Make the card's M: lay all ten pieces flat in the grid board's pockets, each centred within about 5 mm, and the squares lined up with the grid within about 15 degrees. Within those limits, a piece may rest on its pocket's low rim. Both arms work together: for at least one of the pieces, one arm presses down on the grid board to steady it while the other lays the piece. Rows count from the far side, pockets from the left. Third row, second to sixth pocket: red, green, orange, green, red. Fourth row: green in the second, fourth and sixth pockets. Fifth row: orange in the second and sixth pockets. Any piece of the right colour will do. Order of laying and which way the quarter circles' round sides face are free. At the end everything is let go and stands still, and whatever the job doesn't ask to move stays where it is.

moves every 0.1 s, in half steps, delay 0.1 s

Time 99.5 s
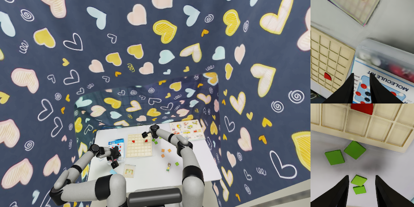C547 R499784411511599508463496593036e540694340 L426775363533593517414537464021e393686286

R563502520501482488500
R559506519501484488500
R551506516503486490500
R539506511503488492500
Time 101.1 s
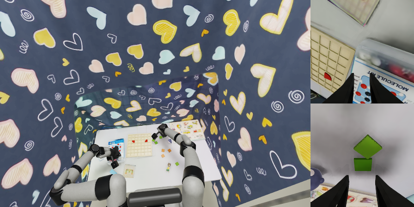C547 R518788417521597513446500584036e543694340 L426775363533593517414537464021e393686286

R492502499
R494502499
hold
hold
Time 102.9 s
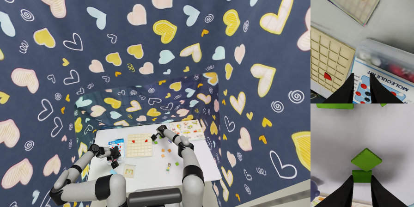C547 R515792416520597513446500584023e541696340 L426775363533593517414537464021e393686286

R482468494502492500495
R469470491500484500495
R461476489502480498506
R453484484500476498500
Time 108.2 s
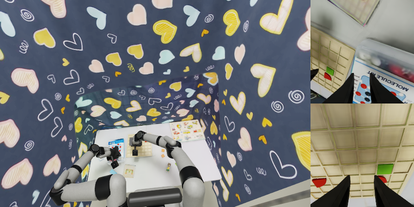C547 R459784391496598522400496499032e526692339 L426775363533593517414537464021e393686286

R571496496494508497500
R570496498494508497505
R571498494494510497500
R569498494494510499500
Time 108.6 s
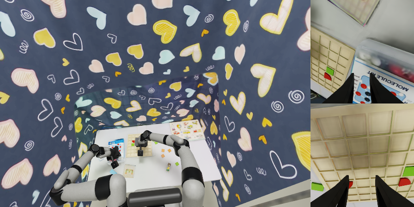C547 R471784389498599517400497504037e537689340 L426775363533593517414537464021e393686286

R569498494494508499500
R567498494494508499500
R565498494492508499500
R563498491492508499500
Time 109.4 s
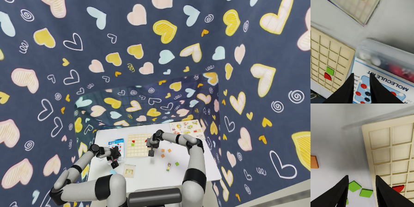C547 R496785385500600507401499515037e554684337 L426775363533593517414537464021e393686286

R563502489492508499500
R559502487492508499500
R551502490494506499500
R541502492496504500500
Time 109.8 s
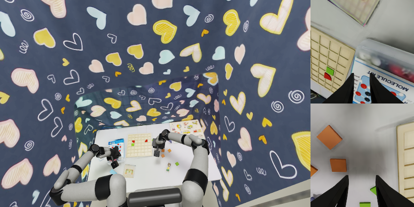C547 R505785384500600503402500519037e558683336 L426775363533593517414537464021e393686286

R531504493496504500500
R525504494
R521504494498504500500
R521506494
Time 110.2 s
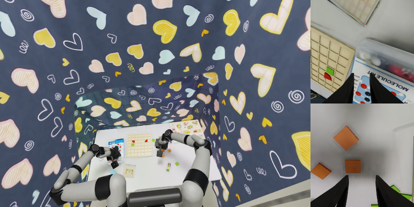C547 R510786383501600501402500520037e561682335 L426775363533593517414537464021e393686286

R517506493498504500500
R510506497
R504510496
R504512498
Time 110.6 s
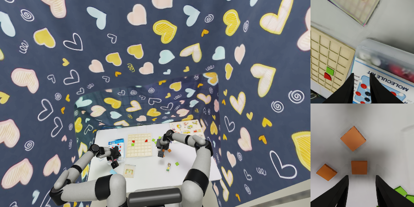C547 R511787382500600501402500521037e562682334 L426775363533593517414537464021e393686286

R504512498
R504506500
hold
hold
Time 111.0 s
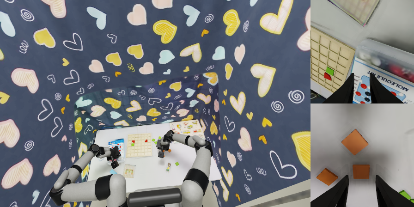C547 R512788382500600500402500522037e562684334 L426775363533593517414537464021e393686286

hold
R498510500500498500505
R498520500498498500505
R500522498
R498516496
R498506500500500502495
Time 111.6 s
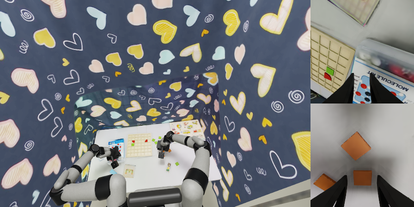C547 R512792381501600499402501521041e561685335 L426775363533593517414537464021e393686286

R498502502502500500495
R500502502500500500492
R500500500500500500492
R502496500500500500492
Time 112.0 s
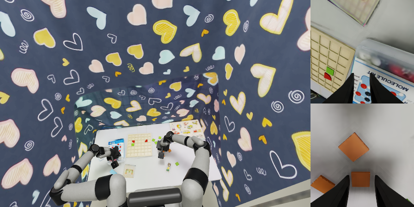C547 R512792382500600499402500521030e561686335 L426775363533593517414537464021e393686286

R504490500500500500492
R494476501500500500492
R484466503502498500492
R463468505502496500492
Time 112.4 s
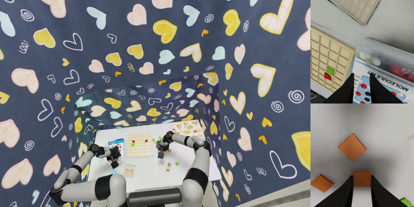C547 R510789381500600500402500519023e560685335 L426775363533593517414537464021e393686286

R451476506502494500495
R439482505502494502495
R433484506502494502506
R439486509504494500500
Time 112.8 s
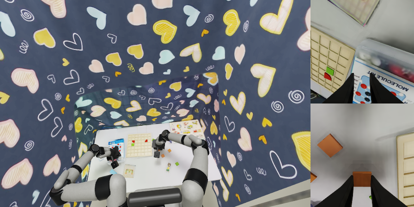C547 R500786382499600501401499515023e556684337 L426775363533593517414537464021e393686286

R439490507504494500500
R439492505502494500500
R439492509502494502500
R439496505502494502500
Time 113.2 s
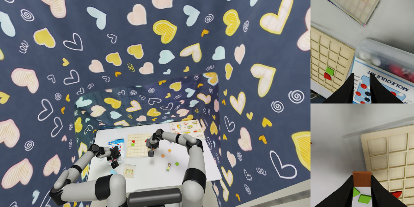C547 R488784384498600503401497511023e549686339 L426775363533593517414537464021e393686286

R440498501502492500500
R440500501502492500500
R438500503502492500500
R438500503502492500500
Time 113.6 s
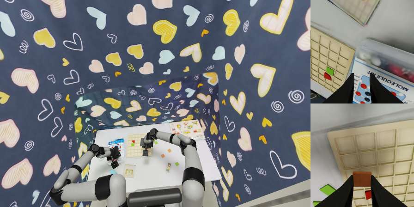C547 R476784385497600505400497507023e541689340 L426775363533593517414537464021e393686286

R438500501502492502500
R436502498502492502500
R438504501502492500500
R438506499500492500500
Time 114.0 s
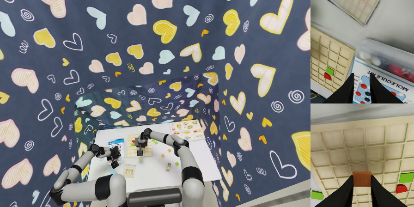C547 R465784387496600507400496502023e531692340 L426775363533593517414537464021e393686286

R436506498500492502500
R440508497502492502500
R448508495502494502500
R456506494
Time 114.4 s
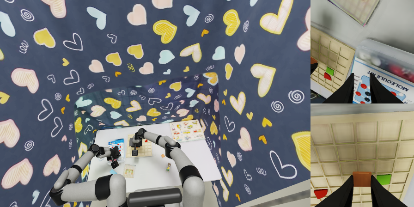C547 R454785387495600508400495497023e520694338 L426775363533593517414537464021e393686286

R464506497500496502500
R472506498
R476506496
R478504496500496500500
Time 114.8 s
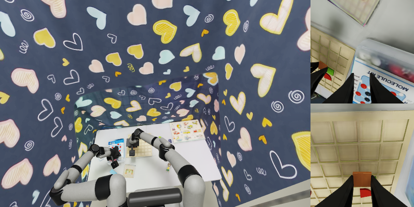C547 R449787388495599509400495496023e512695336 L426775363533593517414537464021e393686286

R480504494
R487502493
R492506495
R500510498
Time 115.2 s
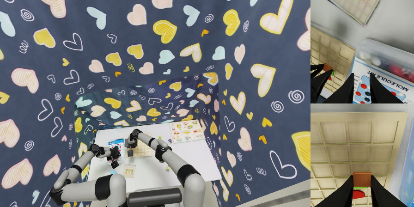C547 R446787388494599509400495494023e509696335 L426775363533593517414537464021e393686286

R500514496e506516503
R500512496e508516503
R498506496
R506502503
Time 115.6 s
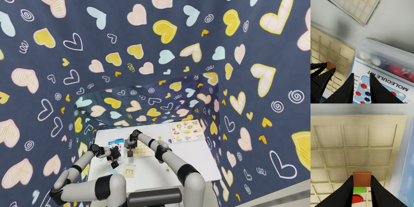C547 R446789387494599508400494494023e509697335 L426775363533593517414537464021e393686286

R506502503
R506502501
R504502498
R504500502
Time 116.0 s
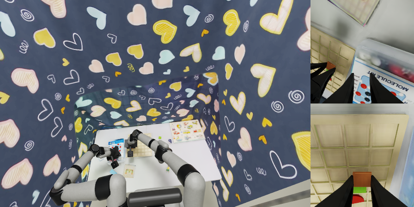C547 R446789387494599508400495494023e509698335 L426775363533593517414537464021e393686286

R504500502
R502500500
hold
hold
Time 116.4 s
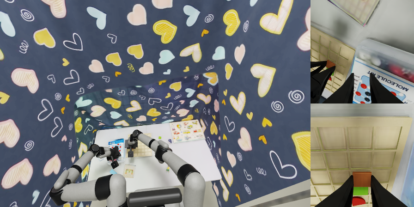C547 R447790387495600508400495494023e509698336 L426775363533593517414537464021e393686286

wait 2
R502500504
R505500507
R506500503
R504502498
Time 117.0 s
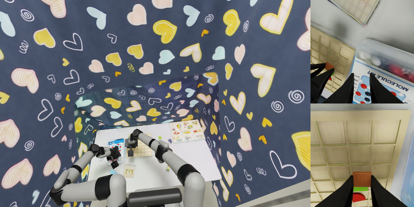C547 R447789387494599508400495494023e509698336 L426775363533593517414537464021e393686286

R504502500
hold
hold
hold
hold
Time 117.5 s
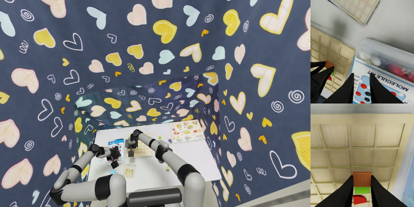C547 R447789387494600508400495494023e509698336 L426775363533593517414537464021e393686286

R500500500500500502514
R500500500500500502510
R504502502500500500506
hold
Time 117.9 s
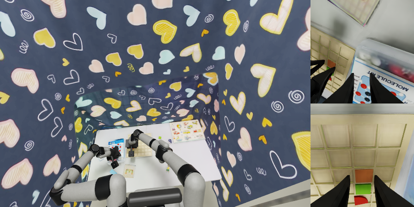C547 R448789388494599508400494494033e510698336 L426775363533593517414537464021e393686286

R496500498
R498500498
R498490498
R496478498
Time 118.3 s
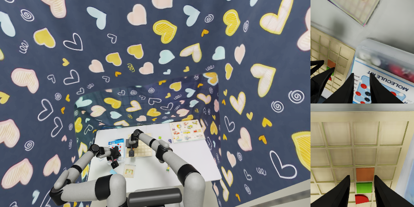C547 R447789387494600507400494494033e511697336 L426775363533593517414537464021e393686286

R518476500500506498500
R543482496500514498500
R567490494500520496500
R581494497500522496500
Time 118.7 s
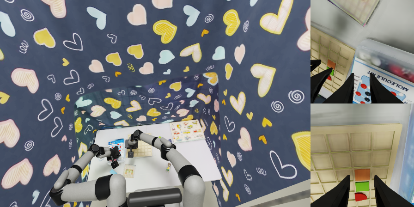C547 R451785383493600507400493500033e520694338 L426775363533593517414537464021e393686286

R577494495500522496500
R569494490498520498500
R565494488498520498500
R567494488498520498500
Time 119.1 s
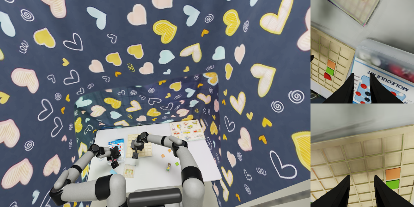C547 R463784381494600507401493514033e535691340 L426775363533593517414537464021e393686286

R567496486498520498505
R566496486498520498505
R564496485498520498500
R562494485498520498500
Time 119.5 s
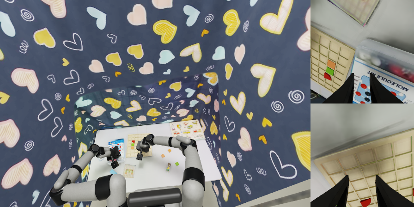C547 R475784377496600506404495527036e547687339 L426775363533593517414537464021e393686286

R562494485498520500500
R562496483500520500500
R564498483500520500500
R562498481498520500500
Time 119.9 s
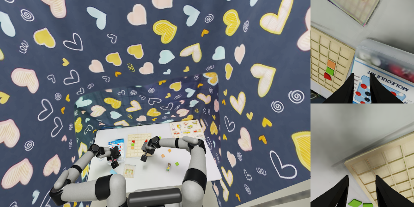C547 R487783372497600505409495541036e557683336 L426775363533593517414537464021e393686286

R562496485498520500500
R562496483498520498500
R562498483498520498505
R560498481498520500505
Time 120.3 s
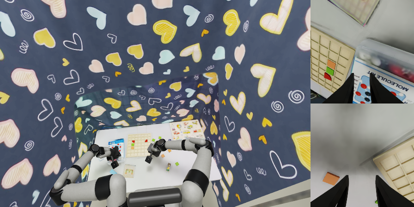C547 R499783368498600504415496553039e565680332 L426775363533593517414537464021e393686286

R560498483498520500500
R562498481498520500500
R560498483498520500500
R560500481498520500500
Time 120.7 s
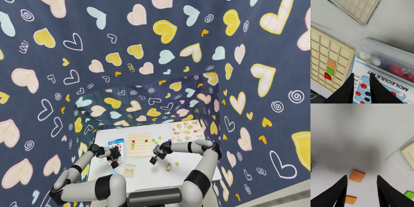C547 R509783365498600502422497563040e572678328 L426775363533593517414537464021e393686286

R560500481498520500500
R560500479498520498500
R560500481498520498500 L516506505500500500495
R560502481498520500500 L531514511500500500495
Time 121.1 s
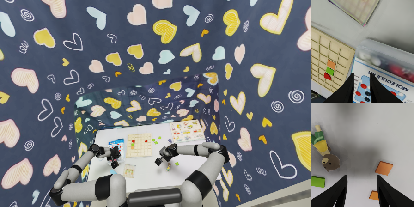C547 R520783360499600501431499572040e578675323 L426775363533593517414536464019e393687287

R560502481498520500500 L545522516500502500492
R562504481498520500500 L553528515498502498493
R554506481498518500500 L547530512498502498494
R546508482498516500500 L535528511500500500495
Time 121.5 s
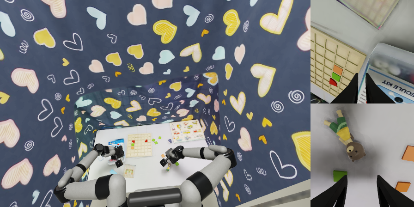C547 R531784357500600501441499581040e583673318 L435779367534593516414537465008e394691290

R535508485498514500500 L525526508500500500495
R527510486498512500500 L520524506
R523512488498508500500 L516520505
R517512487498506500500 L510516503
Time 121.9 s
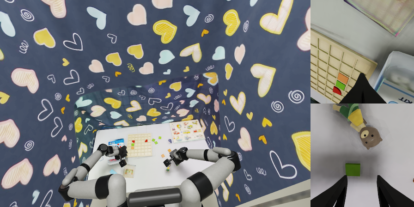C547 R537785356500600500447500585040e586673315 L439783368534593516414538465000e396695292

R515510489498506500500 L508514503
R513508493500506500500 L506514503
R510506495 L504510502
R507508495 L502510500
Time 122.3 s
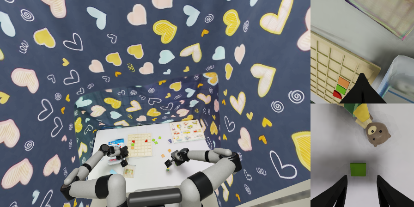C547 R539787355500600501449499586040e586673314 L441785368534593516414538465000e396697293

R502510496 L498512500
R502512496 L498514500
R502512498 L500512500
R502508500 L500508502
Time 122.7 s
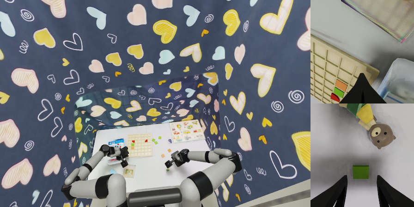C547 R539788354499600500450500586040e587674314 L440787368533593516414537465000e397698293

R500504500 L500504502
hold
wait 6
R500510502 L502506500
R500520502 L504514500
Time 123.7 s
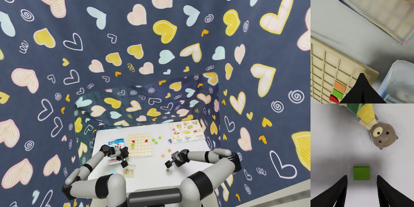C547 R539789354500600500450500586040e586675315 L440788368533593516414537465000e397699293

R498520500 L502516498
R498514500 L500512498
R498506504500498500495 L498508500
R500504504500498500495 L498506498
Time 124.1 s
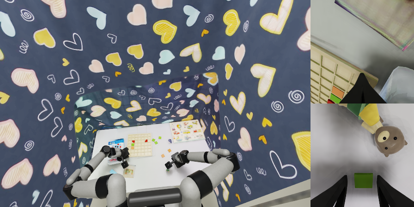C547 R539792353500600499450501587039e586677316 L441790368533593516414537465000e397700293

R502504504500500500492 L496506496
R504502500500500498492 L497510494
R504496500500500498492 L497508494
R502490500500500500492 L497508494
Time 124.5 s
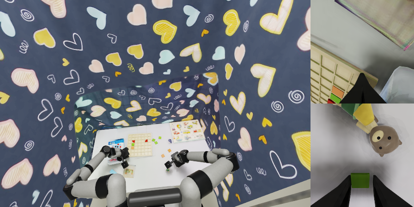C547 R539792354499600500450500586027e586677316 L441790368534592517414538465000e397701293

R493478505500502500492 L497506494
R485468511500504500492 L497506494
R470468519500506500492 L499506494
R457474530500508500495 L499506494
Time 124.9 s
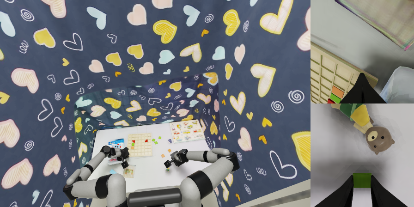C547 R536788357500600500453501588023e584676318 L441790368534592517414538465000e397701293

R445482531500510500495 L499506494
R441486529498510502506 L499506494
R447490530498510502500 L499506494
R449494528498510500500 L499506494
